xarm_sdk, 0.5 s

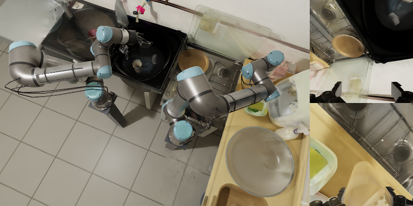R 510 -611 230, 14 -12 -98, 68 73 1, 72. L 385 100 395, 60 -47 -64, 46 87 -20, 88. Camera -233 -225 1369, 27 12 -96, 41 -91 0
right.set_servo_cartesian([509.7, -611.3, 229.7, 179.5, 10.8, 136.9])
right.set_gripper_position(701)
left.set_servo_cartesian([385.3, 100.2, 395.2, -162.6, 47.5, 165.3])
left.set_gripper_position(850)

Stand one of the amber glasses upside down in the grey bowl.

right.set_servo_cartesian([530.3, -437.7, 270.5, 165.4, -14.5, 141.0])
right.set_gripper_position(308)
left.set_servo_cartesian([391.9, -101.5, 360.8, -146.6, 60.4, 158.1])
